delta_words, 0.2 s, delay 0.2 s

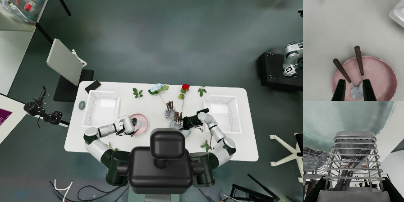R 261 1293 254, -66 75 -9, -15 -25 -96, 78. L -194 1312 214, -9 100 -3, -47 -2 88, 25. Camera 1434, 0 94 35, 100 0 0

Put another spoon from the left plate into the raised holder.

R tipaway 0 close 41 L left 39 down 21 near 8 tipaway 1 ccw 12 tipright 4 open 1
